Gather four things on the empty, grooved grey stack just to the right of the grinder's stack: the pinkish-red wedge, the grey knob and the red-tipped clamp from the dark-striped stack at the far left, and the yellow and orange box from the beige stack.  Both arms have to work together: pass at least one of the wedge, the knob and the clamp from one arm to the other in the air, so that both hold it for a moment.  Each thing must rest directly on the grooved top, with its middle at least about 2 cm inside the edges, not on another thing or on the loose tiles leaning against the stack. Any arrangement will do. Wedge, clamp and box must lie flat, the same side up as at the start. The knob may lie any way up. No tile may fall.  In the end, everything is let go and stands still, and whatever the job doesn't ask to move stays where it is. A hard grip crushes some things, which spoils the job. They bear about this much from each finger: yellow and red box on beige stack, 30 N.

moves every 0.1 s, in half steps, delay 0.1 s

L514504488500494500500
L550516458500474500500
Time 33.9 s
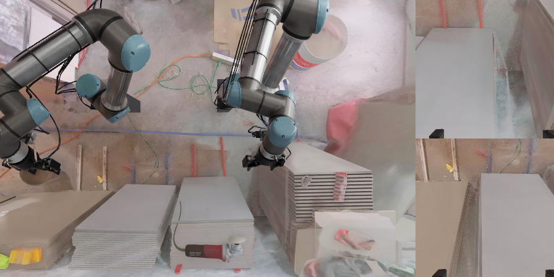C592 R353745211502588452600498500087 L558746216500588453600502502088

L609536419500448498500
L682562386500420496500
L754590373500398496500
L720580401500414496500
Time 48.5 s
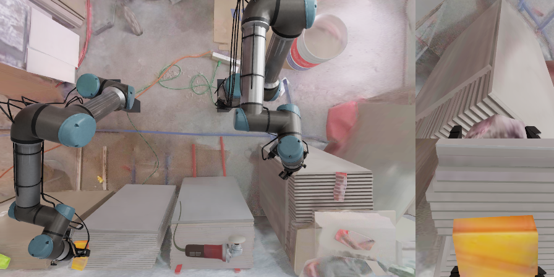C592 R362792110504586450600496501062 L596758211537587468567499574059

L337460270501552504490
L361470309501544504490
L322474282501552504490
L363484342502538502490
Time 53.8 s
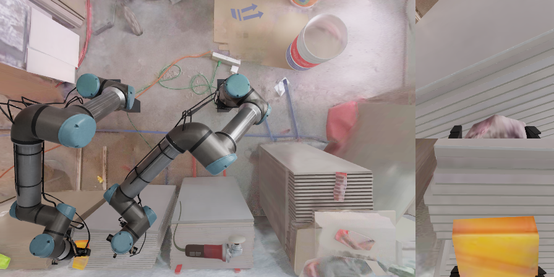C592 R362794110504586449600496501062 L408795120473587459587504451059

R500514502 L500508500
R500514502 L502508500
R500514502 L502510500
R500514500 L502510500
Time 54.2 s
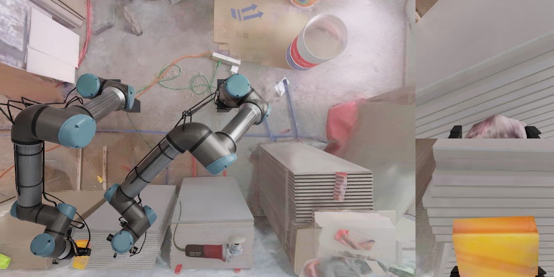C592 R362795110504586449600496501062 L408795120473587459587504451059

R500500500 L500500500
R500500500
L500498500
hold
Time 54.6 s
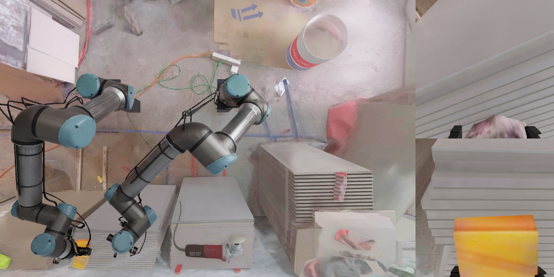C592 R362795110504586450600496501062 L408795120473587459587504451059

R500498500500500500519 L500498500500500500518
R500498500500500500519 L500498500500500500518
R500498500500500500519 L500498500500500500518
R500498500500500500519 L500498500500500500518
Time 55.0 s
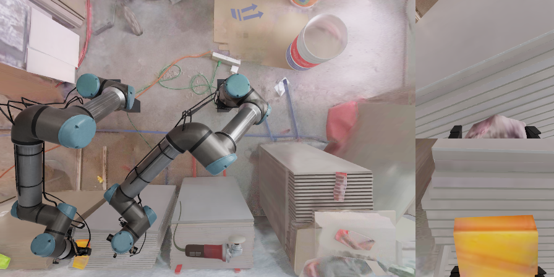C592 R362795110504586450600496501074 L408795120473587459587504451059

R500476500500500500507 L500476500500500500518
R500456500 L500454500
R504418513 L512418514
R507386527 L525384525
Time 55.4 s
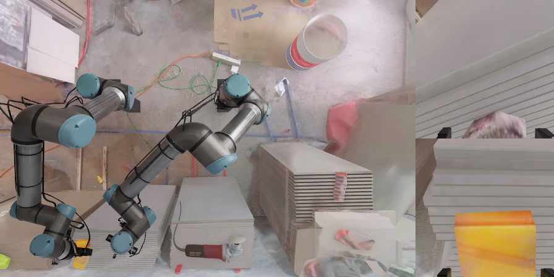C592 R362792110504586450600496501081 L408792120473587459587504451077

R512372550 L548368548
R518368569 L566364567
R520370581 L583368581
R523374592 L592372590
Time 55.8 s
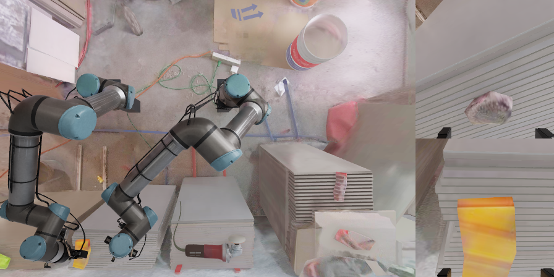C592 R364776116504586450600496501081 L414777126473587459587504451077

R524378596 L595374593
R524380598 L597376595
R521394587 L586392585
R519410577 L575408574
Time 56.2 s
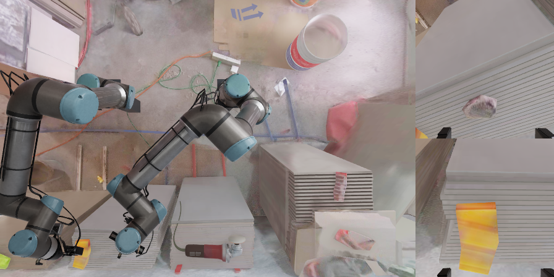C592 R367761127504586450600496501081 L425762137473587459587504451077

R513438554 L554436551
R508462535 L534460533
R504480519 L520478519
R501492510 L511490509
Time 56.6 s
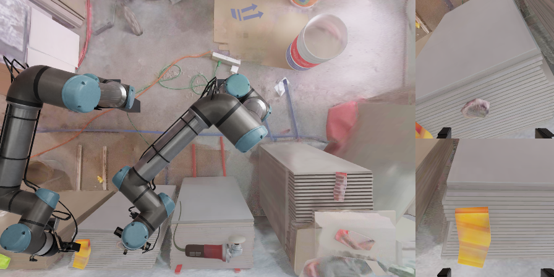C592 R368754133504586450600496501081 L431754143473587459587504451077

R500498504 L505496505
L504498502
hold
hold
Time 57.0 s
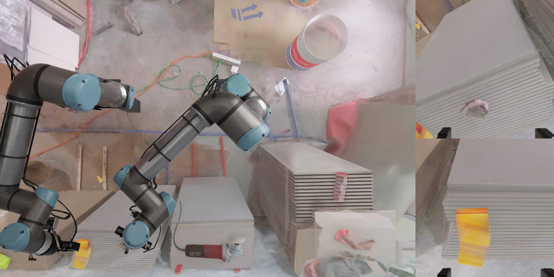C592 R368753134504586450600496501081 L432754143473587459587504451077

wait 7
L509500493
L543502475500498498500
L599506450500494496500
L667510420501492492500
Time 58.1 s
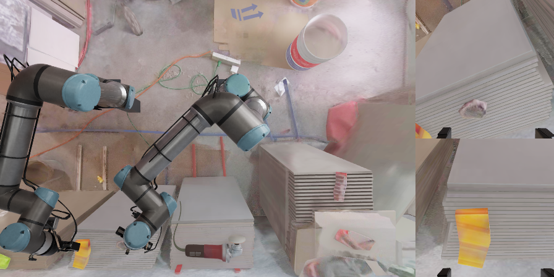C592 R368754134504586450600496501081 L434754142473587459587504452077

L743514397503488490500
L710512417503490490500
L765512410505488489500
L703510439503490492500
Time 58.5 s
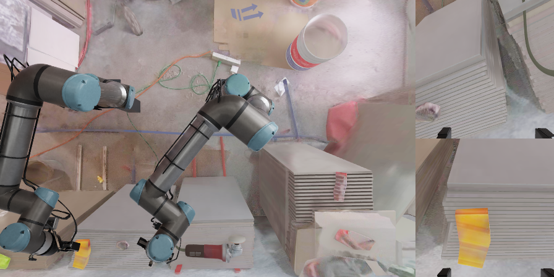C592 R368754134504586450600496501081 L463756129479589459590501456077

L770512433505488491500
L711508454505490493500
L790512452507486491500
L728510468505490493500
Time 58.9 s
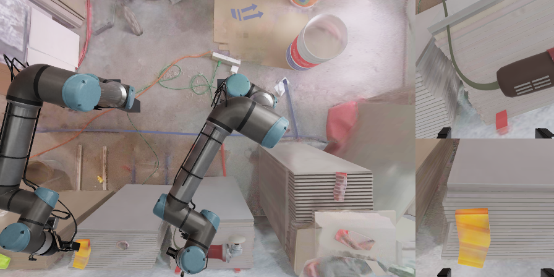C592 R368754134504586450600496501081 L492757122484590460592498460077

L810514474507486491500
L744510486505488495500
L824514504507484493500
L753510510507488495500
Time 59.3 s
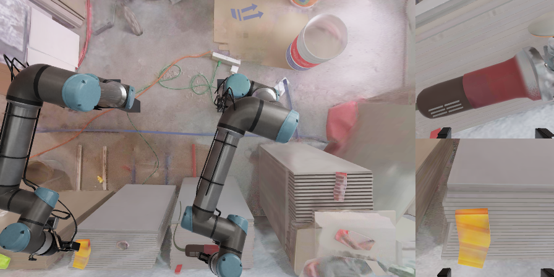C592 R368754134504586450600496501081 L525759119489592461594496465077

L828512535509484493500
L754510534507488495500
L824512565509486495500
L749508557506488497500
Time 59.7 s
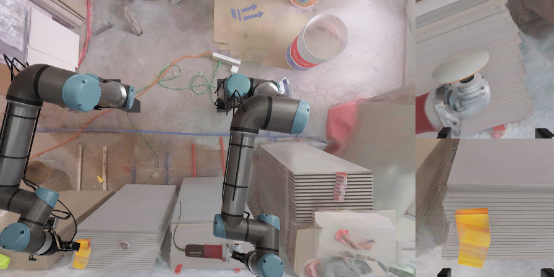C592 R368754134504586450600496501081 L555760121493593464595495470077

L813512594508486497500
L740508580506488499500
L795510620506486499500
L723508599504488499500
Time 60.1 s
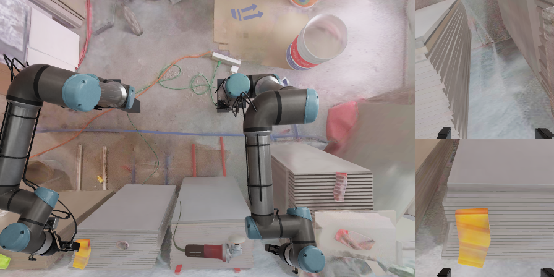C592 R368754134504586450600496501081 L593762132496594466597495476077

L769510639506486501500
L702506612504488500500
L739508651506486501500
L679506619504490500500
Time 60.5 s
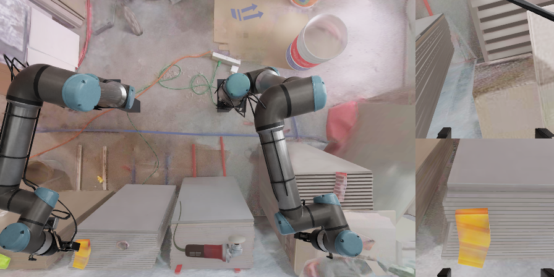C592 R368754134504586450600496501081 L621763147498595468598496481077

L706506655504488500500
L717508680504486502500
L673506651504488502500
L671506665504488502500
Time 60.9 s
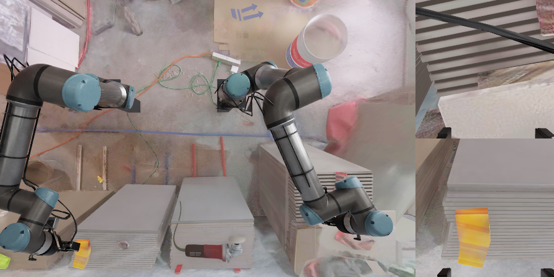C592 R368754134504586450600496501081 L643764163499595469599496485077

L651504660502490502500
L634504650502490502500
L603502624502492500500
L568502585
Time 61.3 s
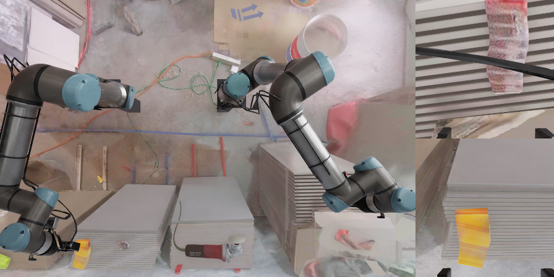C592 R368754134504586450600496501081 L661765180500595470599497489077

L538500553
L519500529
L508498515
L503498508
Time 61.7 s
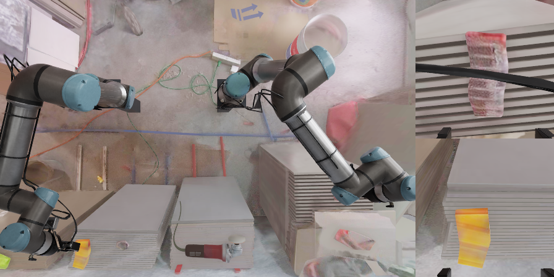C592 R368754134504586450600496501081 L666765186500596471600497491077

L499498506
L500498504
hold
hold
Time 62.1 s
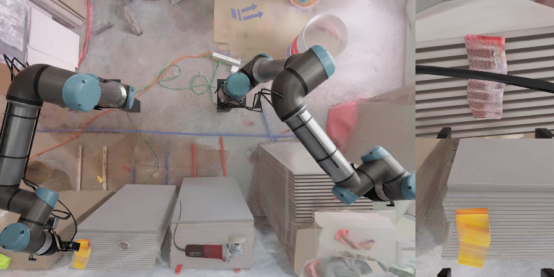C592 R368754134504586450600496501081 L666765187500596471600497491077

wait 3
L503534506
L507606527
L506674551
L502690561
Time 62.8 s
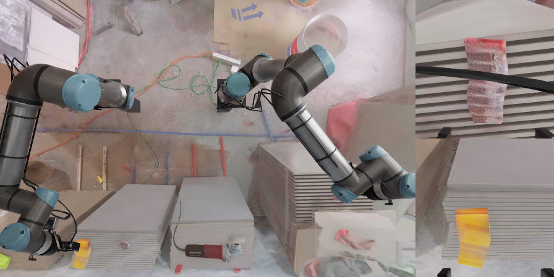C592 R368754134504586450600496501081 L666771189500596471600497491077

L499654552
L498602536
L497556522
L499526510
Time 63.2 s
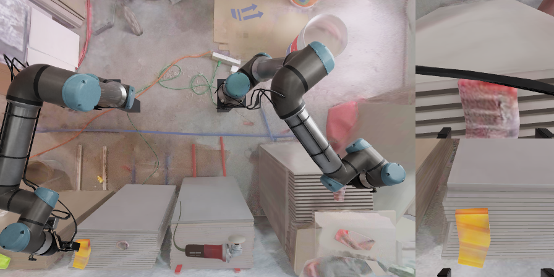C592 R368754134504586450600496501081 L666789195500596471600497491077

L500512504
L500504502
hold
hold
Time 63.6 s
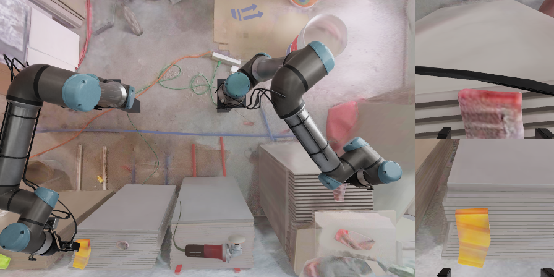C592 R368754134504586450600496501081 L666791195500596471600497491077

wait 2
L500500498
L500502498
L500504498
L500506498
L500508498
L500510498
L500514500500502502500
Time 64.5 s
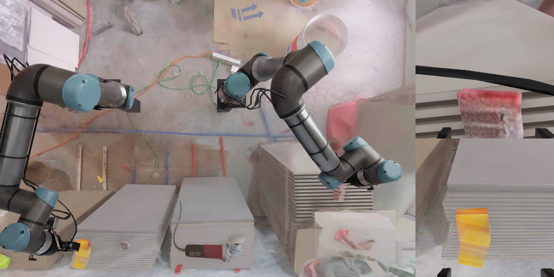C592 R368754134504586450600496501081 L666791195500596470600497491077

L498514500
L498514500
L500514500
L500514500
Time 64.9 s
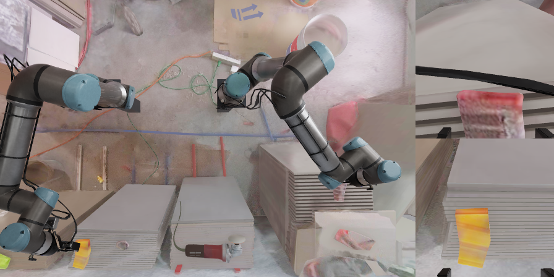C592 R368754134504586450600496501081 L666792195500595470599497490077

L500514500
L500514500
L500512500
L500512500
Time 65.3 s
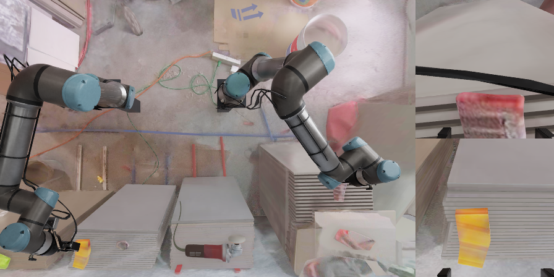C592 R368754134504586450600496501081 L666793195500595470599497490077

L500512500
L500514500
L500514500
L500514500
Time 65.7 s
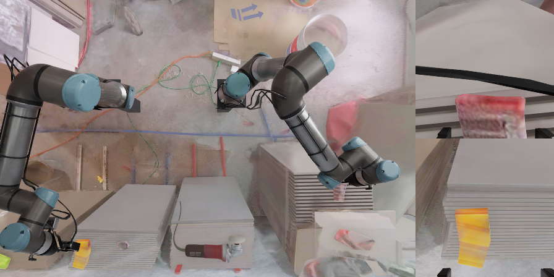C592 R368754134504586450600496501081 L666794195500595470599497490077

L500514500
L500516500
L500500500
L500500500500500500500
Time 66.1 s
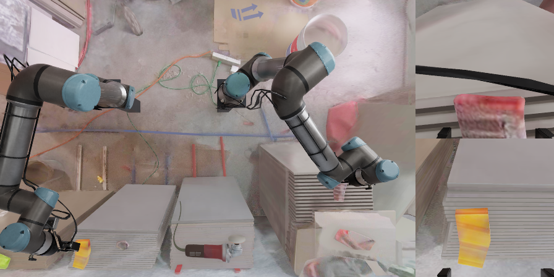C592 R368754134504586450600496501081 L666794195500595470599497490077

L500498500
L500496500
hold
L500492502500500500460
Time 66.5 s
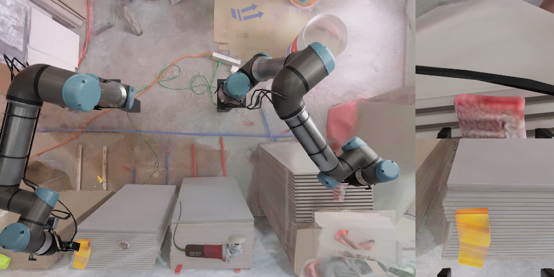C592 R368754134504586450600496501081 L666794195500595470599497490077

L498486504502498500460
L498488504502498500460
L500490504
L500494502502500500460
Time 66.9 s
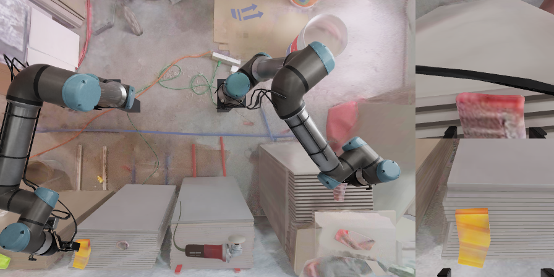C592 R368754134504586450600496501081 L666793195500595470600497491061

L500496500500500500460
L498476500500500500460
L498454500500500500460
L481416508
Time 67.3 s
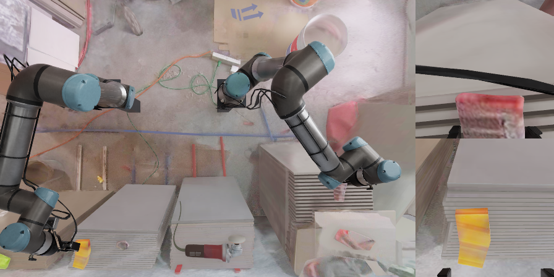C592 R368754134504586450600496501081 L666791195500596470600497491061

L464384514
L445362521
L430350528
L430364528
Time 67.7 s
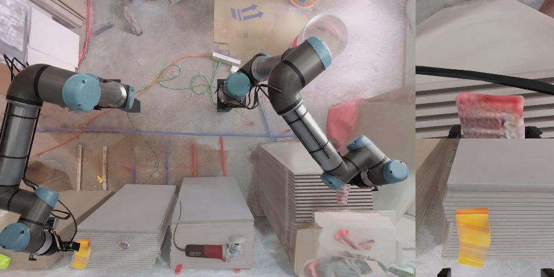C592 R368754134504586450600496501081 L662777197500595470600498491061

L436382526
L453418520
L470448512
L483472508
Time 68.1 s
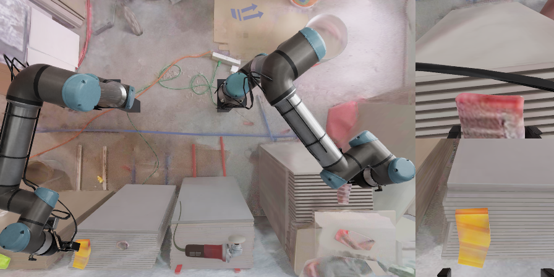C592 R368754134504586450600496501081 L654763200500595470600497491061

L492486503
L496494501
hold
hold
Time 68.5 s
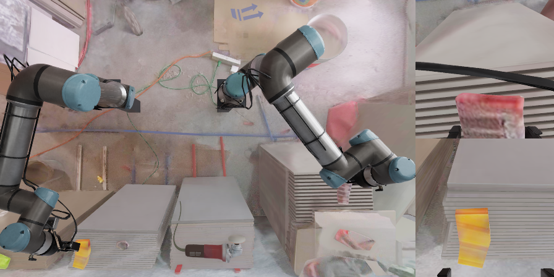C592 R368754134504586450600496501081 L654762200500595470600497491061

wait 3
L489500489500504500490
L456500462500514500490
L403500421500532500490
L336498381500552502490
L263498345500572502490
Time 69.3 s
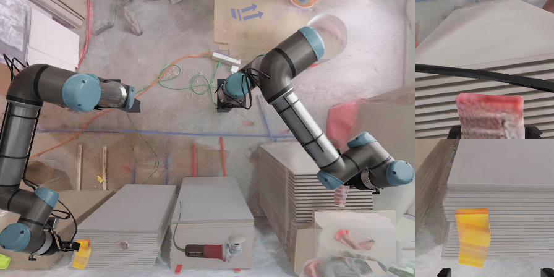C592 R368754134504586450600496501081 L647762195498596471599497483061

L294498373500560502490
L243498365500574502490
L304500405500554502490
L241498397500570504490
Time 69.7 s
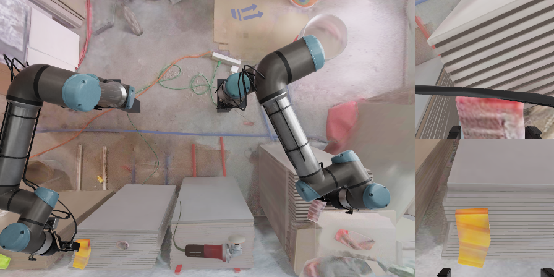C592 R368754134504586450600496501081 L616761176488595473589498453061

L298500426500554502490
L228498422500572504490
L287498445500556502490
L218496449500574504490
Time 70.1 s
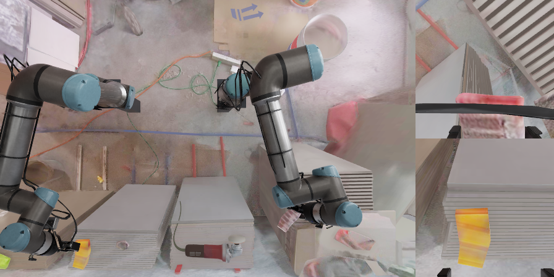C592 R368754134504586450600496501081 L588761167480595477573499432061

L282498467500558502490
L221498477500574504490
L284498489500556502490
L231498505500570504490
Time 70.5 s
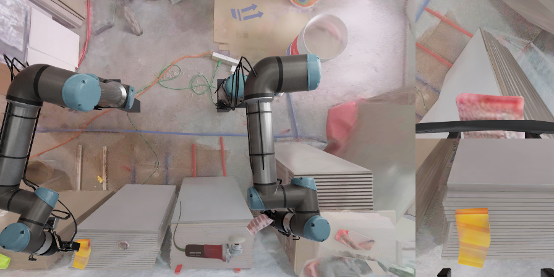C592 R368754134504586450600496501081 L558760163474595483552499415061

L295498511502554502490
L255498528501564504490
L236496548501570504490
L287496542500558504490
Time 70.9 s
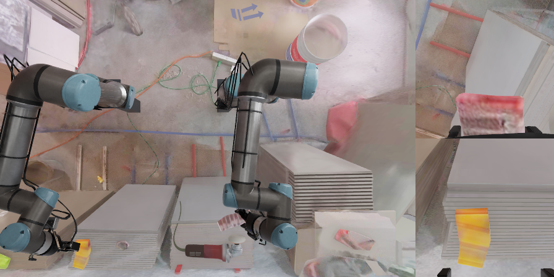C592 R368754134504586450600496501081 L529760165469595491529500404061

L288496554500558504490
L313498557500552504490
L348498552500542502490
L394500539500530502490
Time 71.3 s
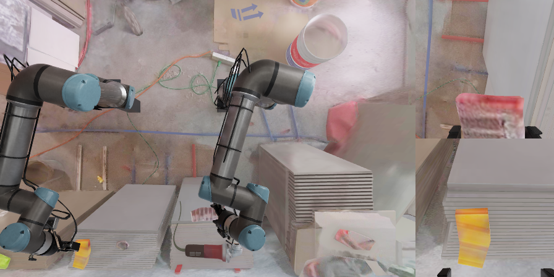C592 R368754134504586450600496501081 L506759171466594497507500400061

L436500524500518500490
L468502514502510500490
L485502506
L494502503
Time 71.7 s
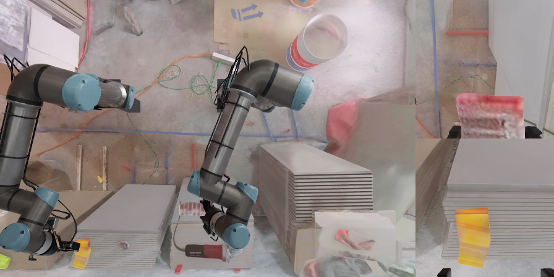C592 R368754134504586450600496501081 L501759174466594499502500400061

L496502501
hold
hold
hold
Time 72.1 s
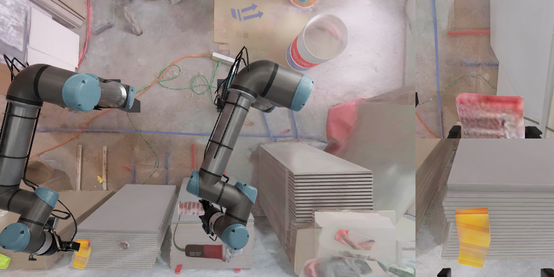C592 R368754134504586450600496501081 L500760174466594500501501400061

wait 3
R514500500500496500500
R551502498502482502500
R607502495503462504500
R674504498507438507500
R741506506509416509500
R705504508507428507500
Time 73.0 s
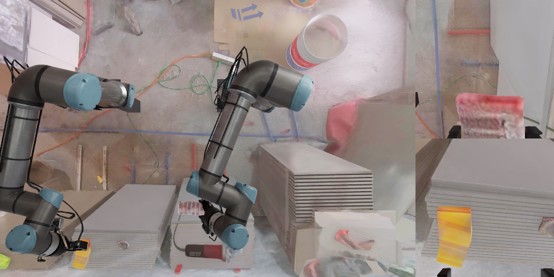C592 R382754134511587453598498519081 L500760174466594500501501400061

R747504525507414509500
R785504546507400509500
R734504543505416507500
R774504569505402507500
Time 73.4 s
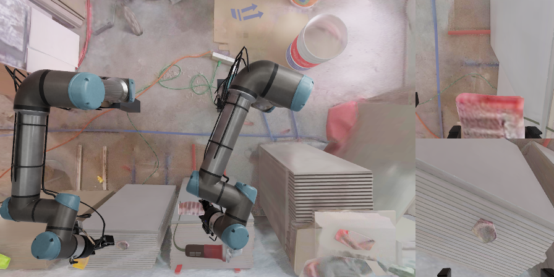C592 R416755137525590463582500557081 L500760174466594500501501400061

R703504556503428504500
R740502582503412504500
R768502610503400504500
R720502594502418502500
